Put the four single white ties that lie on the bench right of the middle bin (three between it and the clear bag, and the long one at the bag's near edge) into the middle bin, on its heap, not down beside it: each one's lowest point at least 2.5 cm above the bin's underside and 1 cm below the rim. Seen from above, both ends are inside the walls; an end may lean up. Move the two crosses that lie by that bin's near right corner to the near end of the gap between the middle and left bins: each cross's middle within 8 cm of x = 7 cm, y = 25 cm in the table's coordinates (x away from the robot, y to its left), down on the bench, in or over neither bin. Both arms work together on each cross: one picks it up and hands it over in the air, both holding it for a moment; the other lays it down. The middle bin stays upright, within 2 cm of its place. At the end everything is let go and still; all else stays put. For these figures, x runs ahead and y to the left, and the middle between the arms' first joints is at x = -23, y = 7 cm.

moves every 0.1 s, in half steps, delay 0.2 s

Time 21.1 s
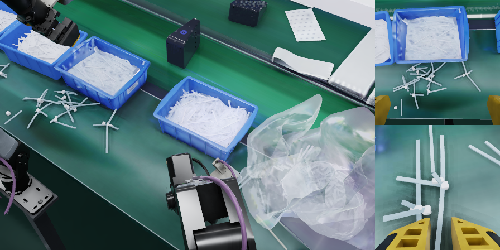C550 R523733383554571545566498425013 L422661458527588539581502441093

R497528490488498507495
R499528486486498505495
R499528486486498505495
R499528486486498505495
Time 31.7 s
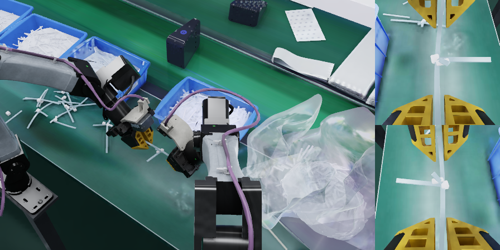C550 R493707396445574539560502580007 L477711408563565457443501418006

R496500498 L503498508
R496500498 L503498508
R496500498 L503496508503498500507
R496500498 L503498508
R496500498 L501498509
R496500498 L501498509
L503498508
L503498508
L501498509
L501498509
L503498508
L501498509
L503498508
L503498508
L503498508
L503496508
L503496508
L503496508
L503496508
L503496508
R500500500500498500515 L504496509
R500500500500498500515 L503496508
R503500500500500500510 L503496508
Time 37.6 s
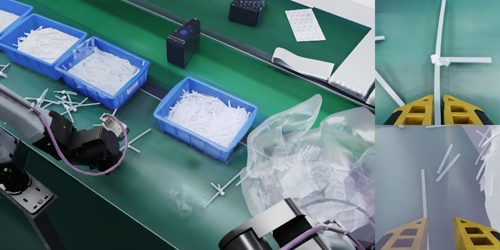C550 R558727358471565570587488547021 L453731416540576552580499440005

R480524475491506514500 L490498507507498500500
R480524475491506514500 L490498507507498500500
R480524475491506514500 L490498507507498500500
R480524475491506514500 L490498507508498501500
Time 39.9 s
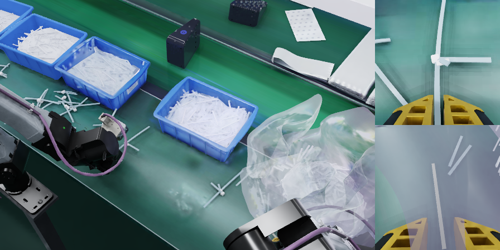C550 R555730355468565569589496546021 L453731417539574555581501442005

hold
hold
R507510502497500502500
R510520507496500505500
R509524506496500508500
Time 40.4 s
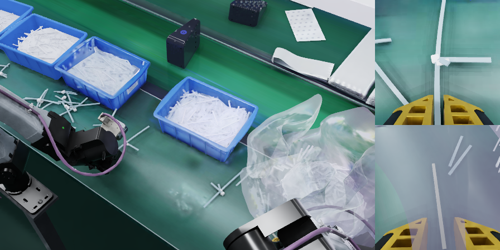C550 R555730355467565569589496546021 L453731417539574555581501442005

R510518507496500505500
R513512508498500501500
R512512506498500501500
R508518504495500504500
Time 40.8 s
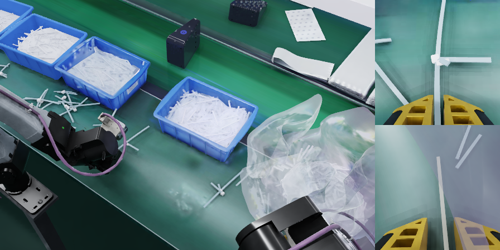C550 R554734354463564567589504546021 L453731417539574555581501442005

R506524501494500505500
R508516501493498498500
R512510499492498493500
R513510498491498491500
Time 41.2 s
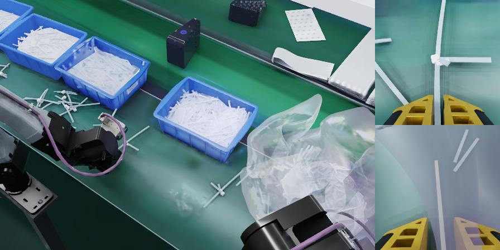C550 R554734355461561569589506545021 L453731417539574555581501442005

R513510498491498491500
R513510498491498491500
R513510498491498491500
R513510498491498491500
R513510498491498491500
R513510498491498491500
R515510497491500491500
R513508498494500492500
R509508499495500494500
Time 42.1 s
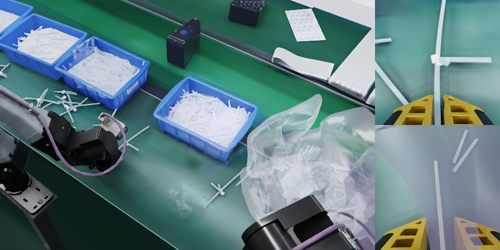C550 R555734355461562568589506545021 L452731417539574555581501442005

R509508499495500494500
R509508499495500494500
R509508499495500494500
R509508499495500494500
R509508499495500494500
R509508499495500494500
R509508499495500494500
R509508499495500494500
R509508499495500494500
R509510499495500494495 L499502498500500500515
R508512497495500496495 L499502498500500500515
R506512498495500496495 L499500498500500500510
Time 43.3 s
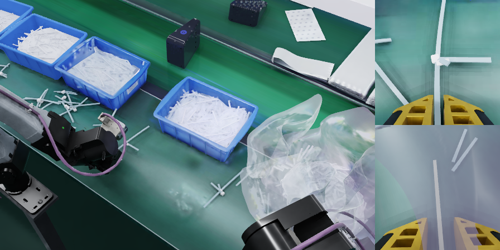C550 R555734355462562568589505545020 L452731417539574555581501442010

R504512495496500498495 L502500499
R504512495494500499495 L498470497
R501512494494500499495 L496442495
R498512494496500501495 L494400492
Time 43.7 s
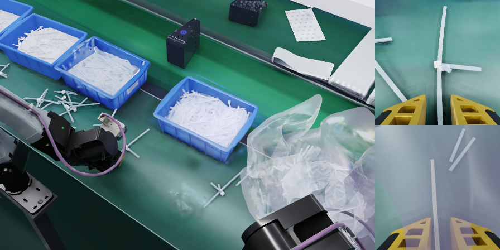C550 R556734356463563568589503546012 L452731417539574555581501442019

R498512494496500501495 L495370489
R495484494494500502495 L484362499504512505500
R491456491494500505500 L465370510508522511500
R491412491494500505500 L456406527516542515500
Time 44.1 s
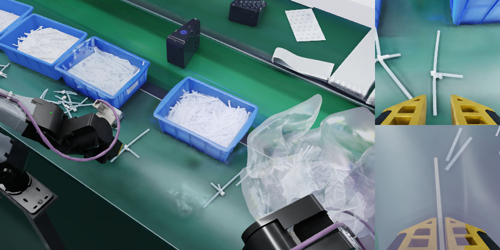C550 R557734356464564567589502546003 L453708417546570555579495440019

R489372495 L458432538517560517500
R486340501505502506500 L468452538520574517500
R477332502508502511508 L484458526521588515500
R459340515509502519500 L498460514519600513500
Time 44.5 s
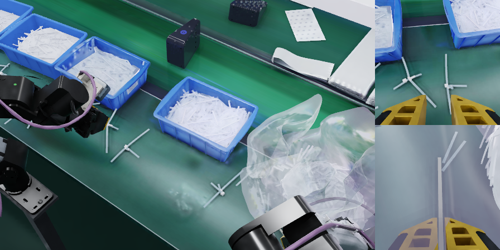C550 R560721355468570564589499546002 L445695426552566555572501431019

R447348529508504521500 L509454509520606507500
R427382566510506520500 L517436503522612499500
R416410596511508519500 L524420500523616491500
R414442617516512518500 L524426500519616489500
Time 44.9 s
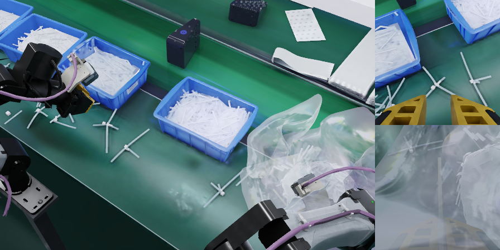C550 R558701359468570564588498547003 L438691435560567544548513413019

R430460628518518514500 L522434496515614487500
R440472632520522510500 L521472475495590486500
R444474634520522507500 L519504454479566488500
R448470639524522505500 L515524439467544489500
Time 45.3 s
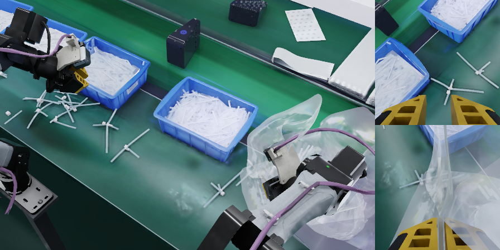C550 R543698376465569563589502546003 L437685443570569519509518402019

R450468642525520507500 L512526449464528491500
R451476644523520508500 L514510465472516488500
R451480644522518506500 L513498473479510488500
R452466651525516504500 L514490478484508485500
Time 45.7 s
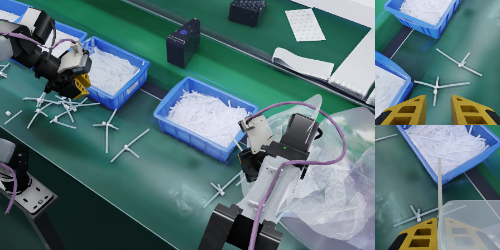C550 R533699395470568567592500540003 L438691438569572500493506400019

R453448656531516502500 L513490481485508486500
R451444657531514502500 L514490482487508485500
R449448654530514503500 L514490482487506485500
R445458649527512503500 L514490482487506485500
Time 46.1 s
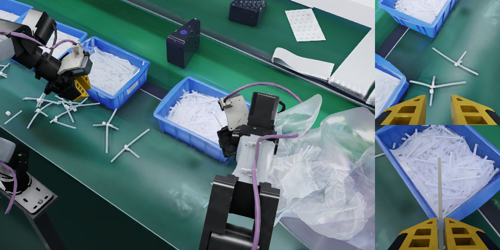C550 R523701418477567571594497534003 L438692437569572499493505400019

R444464644525512504500 L513490483487506485500
R455494605514510505500 L513488483487506485500
R466520569503506508500 L514490482487506485500
R483538527494504509500 L513488483487506485500
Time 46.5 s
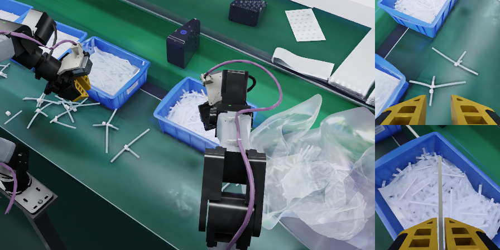C550 R515703435481565574595494529003 L438692437569572499493505400019

R490546510490502510500 L513490483487506485500
R487544499489498508500 L513490483487506485500
R485544493489496508500 L513490483487506485500
R483526497494496509500 L513490483485506486500
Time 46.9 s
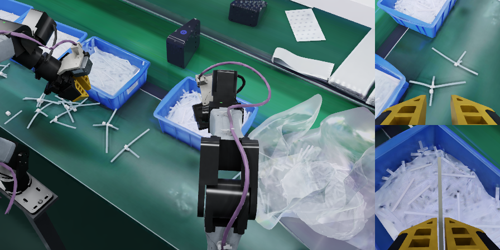C550 R515713436484571569596497526003 L438692437570572499492505400019

R484510502499496508500 L513490483485506486500
R484502505501496509500 L514490485488506487500
R484502505501496509500 L513490488488504487500
R484502505501496509500 L513488488489504488500
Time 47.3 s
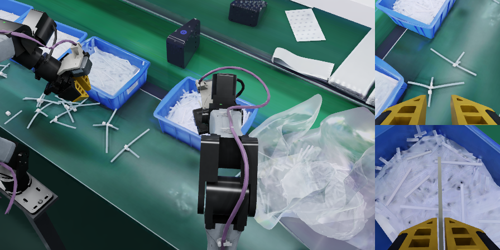C550 R515716435484573566597498526003 L438692436570571497492504400019

R484502505501496509500 L512490489489504488500
R484502505501496509500 L512490489489504488500
R484502505501496509500 L512490489489504488500
R486502505502496506500 L512490489489504488500
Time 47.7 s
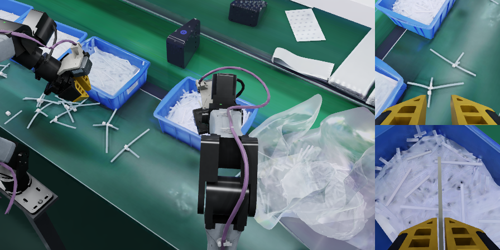C550 R515716435484573566597498525003 L438692436570571497492504400019

R488502504502494506500 L512490489489504488500
R488502504502494506500 L510490490492504489500
R487502502502494506500 L509490491494504492500
R487502502502494506500 L506492495498502494500
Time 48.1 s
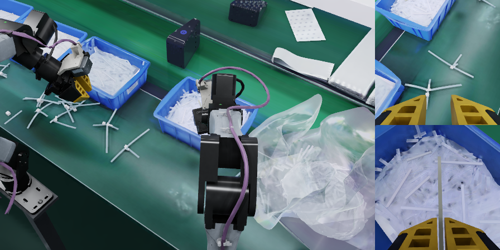C550 R515716435484573567597499525003 L439691436572569494491501400019

R487500502502494506500 L505494496
R487500502501494504500 L503494498
R487502502501494504500 L503494498
R488500501502494506500 L503494498
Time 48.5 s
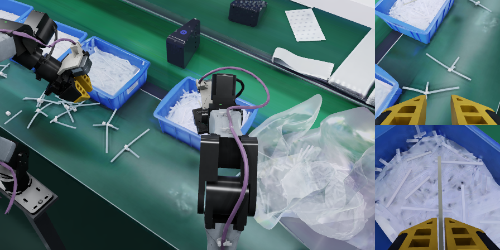C550 R515716435484573567597499525003 L439691435573568493491500400020

R487500502502494506500 L503494498
R487500502501494504500 L503494498
R487500502501494504500 L503494498
R488500501502494506500 L502496499
R487500502502494506500 L502496499
R487500502502494506500
R487500502501494504500
R488500501501494504520
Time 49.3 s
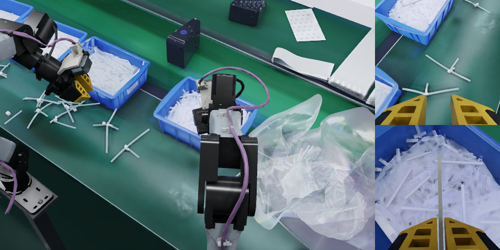C550 R515716435484573567597499525003 L439691435574567493490500400020

R487500502502494506520
R487498502502494506512
R487492502504494505500
R488490504504494505500
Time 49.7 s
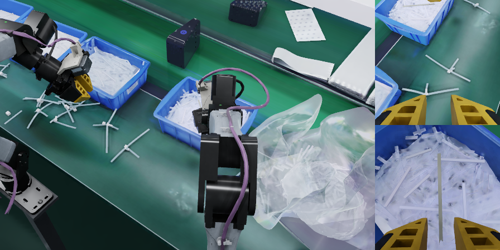C550 R514717435484574566597499525022 L439691435574567493490500400020

R488490504504494505500
R488460501509494506500
R487430499514494505500
R488398474521508509500
R491366450531522512500
R496378416533544515500
R504404410536562519500
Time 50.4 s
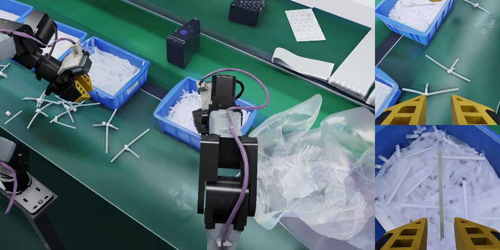C550 R513714430484573566598502522022 L439691435574567492490500400020

R515446405532576521500
R524470404529584523500
R529470404531588522500
R533460406535592521500
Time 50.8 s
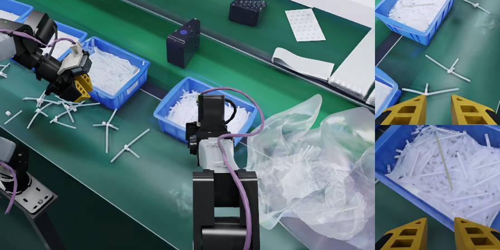C550 R512710411501569572599508492022 L439691435574567492490500400020

R535460405535594521500
R539472400534594522500
R539508415519580513500
R539546425501566504500
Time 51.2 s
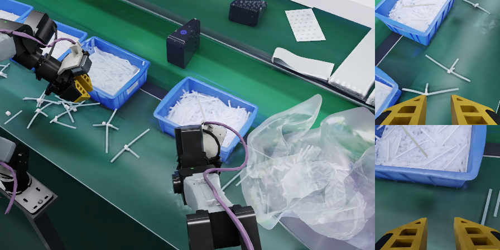C550 R512711394527563572585519451022 L439691435574567493490500400020

R535564450488544497500
R531574465480528493500
R527568463475516489500
R524558458473510487500
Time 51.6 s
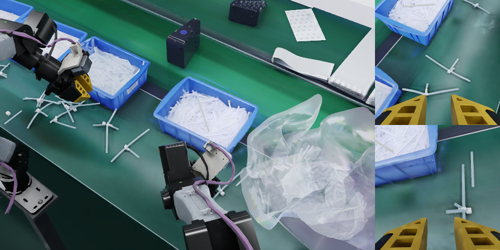C550 R515720388541568561573515434022 L439691435574567493490500400020

R522542462479506488500
R519534469482504489500
R515522479490504490500
R513514488494504492500
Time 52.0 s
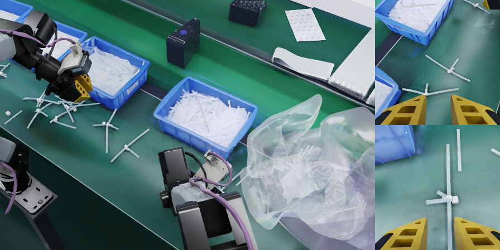C550 R516727385543573553572507431022 L439691435574567493490500400020

R511504495501504494500
R508496501506502495500
R508492501506502495500
R508492501506502495500
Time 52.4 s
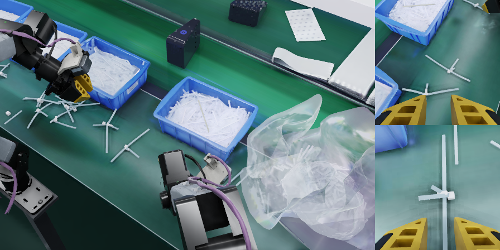C550 R516729384544574551572504431022 L439691435574567493490500400020

R509492499505502496500
R510494497504502495500
R510494497504502495500
R510494497504502495500
R510494497504502495500
R510494497504502495500
R509494499504502495500
R506494498
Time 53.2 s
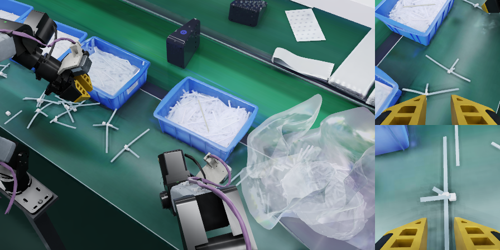C550 R516729384545573552572505431022 L439690435574567493490500400020

R504492499
R503494500
R503494500
R501494502
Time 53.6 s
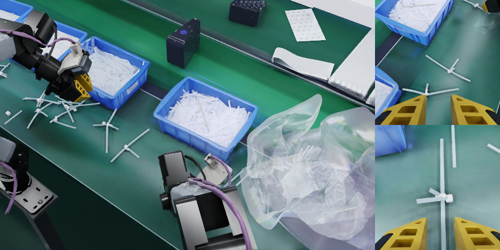C550 R517729384546572552571504430022 L439690435574567493490500400020

R500494500
R502494499
R500494500
R500494500
R500494500
R500494500
R500494500
R499510498496498498500
R496526498490498497500
R496536495488498497500
R497542492485498496500
R500536493488498497500
R500532493488498497500
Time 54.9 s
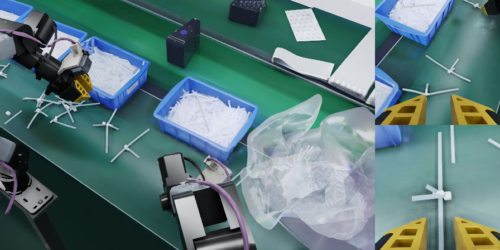C550 R517733383547573548572500430022 L439690435574567493490500400020

R498520497492498499500
R496512498493498500500
R496512495491498501500
R495512494491498501500
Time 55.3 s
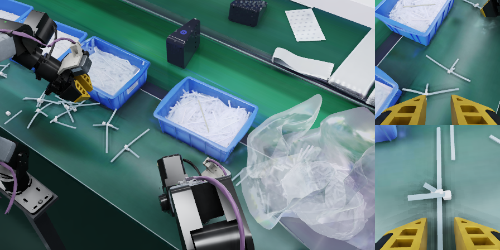C550 R518734383549572549571499430022 L439690435574567493490500400020

R495512494491498501500
R495512494491498501500
R495512494491498501500
R496512495491498501500
R496512495491498501500
R495512496494498502500
R495512496494498502500
R495512496494498502500
R496512495492498503500
R496512495492498503500
R496512495492498503500
R495516494491498501495 L500500500500500500520
R495520494490498503495 L500500500500500500520
R497520492491498501494 L500500500500500500511
R497520490490498503494
